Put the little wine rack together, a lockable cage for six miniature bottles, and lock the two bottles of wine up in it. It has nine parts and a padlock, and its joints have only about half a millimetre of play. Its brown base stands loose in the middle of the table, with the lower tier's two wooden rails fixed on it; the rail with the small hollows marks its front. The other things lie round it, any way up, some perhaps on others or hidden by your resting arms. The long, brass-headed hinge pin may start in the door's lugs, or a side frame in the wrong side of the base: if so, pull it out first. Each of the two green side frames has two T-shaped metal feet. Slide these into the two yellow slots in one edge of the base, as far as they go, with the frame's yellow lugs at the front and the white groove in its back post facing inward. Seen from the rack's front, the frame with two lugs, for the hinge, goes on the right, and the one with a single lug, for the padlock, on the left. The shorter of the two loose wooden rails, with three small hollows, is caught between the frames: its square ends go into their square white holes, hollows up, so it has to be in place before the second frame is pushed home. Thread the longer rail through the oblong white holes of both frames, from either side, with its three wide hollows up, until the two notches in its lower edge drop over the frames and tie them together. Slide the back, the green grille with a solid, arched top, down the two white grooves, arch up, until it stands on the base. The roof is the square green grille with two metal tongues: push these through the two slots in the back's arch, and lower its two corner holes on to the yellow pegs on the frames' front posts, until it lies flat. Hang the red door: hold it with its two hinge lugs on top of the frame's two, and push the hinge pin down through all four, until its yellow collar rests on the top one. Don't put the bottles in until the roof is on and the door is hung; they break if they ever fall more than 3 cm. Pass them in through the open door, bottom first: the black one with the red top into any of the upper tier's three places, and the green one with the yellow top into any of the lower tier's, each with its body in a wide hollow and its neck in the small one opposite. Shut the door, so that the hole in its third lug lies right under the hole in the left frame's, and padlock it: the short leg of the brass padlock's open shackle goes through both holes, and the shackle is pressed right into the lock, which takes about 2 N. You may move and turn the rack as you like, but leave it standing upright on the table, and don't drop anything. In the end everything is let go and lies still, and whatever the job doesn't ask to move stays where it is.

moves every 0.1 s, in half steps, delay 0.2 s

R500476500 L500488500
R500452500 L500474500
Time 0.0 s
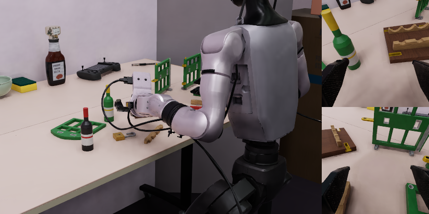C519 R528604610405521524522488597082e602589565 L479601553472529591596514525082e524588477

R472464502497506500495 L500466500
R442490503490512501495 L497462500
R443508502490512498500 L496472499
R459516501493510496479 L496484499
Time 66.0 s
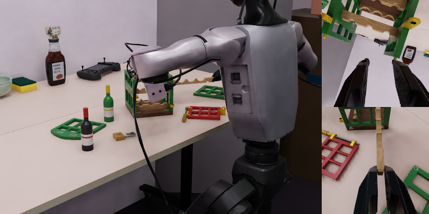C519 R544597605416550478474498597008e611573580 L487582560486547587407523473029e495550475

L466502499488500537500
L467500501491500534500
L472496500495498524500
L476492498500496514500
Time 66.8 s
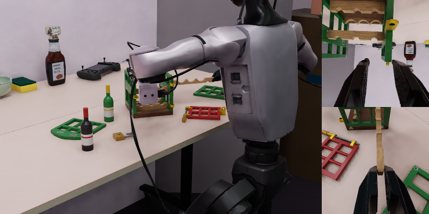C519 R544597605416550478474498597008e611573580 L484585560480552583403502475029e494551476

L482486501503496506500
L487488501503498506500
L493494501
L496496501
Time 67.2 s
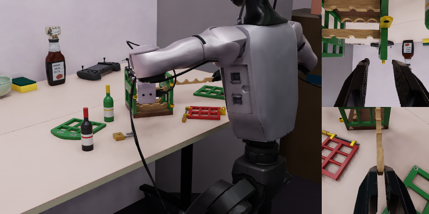C519 R544597605416550478474498597008e611573580 L482583560477551583404500474029e494550477

hold
hold
hold
hold
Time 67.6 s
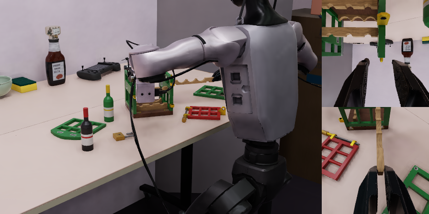C519 R544597605416550478474498597008e611573580 L482583560477550583404499474029e494551477

R499500499 L496508513
R497500497 L490516527500496500500
R494500497 L488522528
R494500497 L488526520
R496500496500498500493 L490524515
R496502496 L491524517
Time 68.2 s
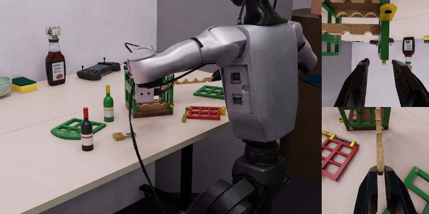C519 R543596605416550478474498597008e610573580 L481584565476549584404500473029e492555481

R496502496 L496518510
R497502497 L497512503
L501506499497502500471
L503504500499502501471
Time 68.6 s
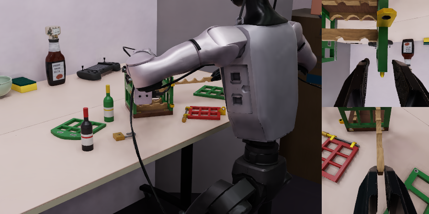C519 R543597605416550478473498596008e610573580 L479587568475550583404499472029e492557484

L504504501499502501486
L503504500499500501491
L504504499499500499491
L504504499499500499491
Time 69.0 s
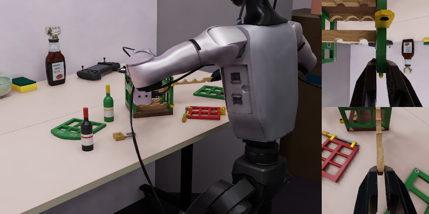C519 R542597605416550478473498596008e610573580 L479587568475550583404498472010e492557484

L503504500
L503504500
L503502500
hold
L503504500
L504502501
L504502501
L506502500
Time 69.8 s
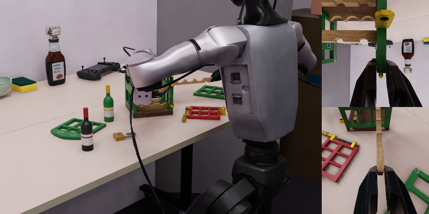C519 R542597605416550478473498596008e610573580 L479587568475550583404498472010e492557484

L506514494494500497491
L507522490493500496491
L507530487489500494491
L507528487489502494491e499488499
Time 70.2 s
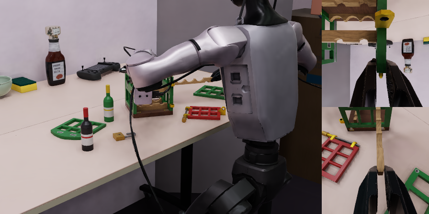C519 R542597605416550478473498596008e610573581 L479587568474550583404497472010e492557484

L509534486489502494491e497488500
L509538483487500493491
L507542482486500491491
L507546479483500491491
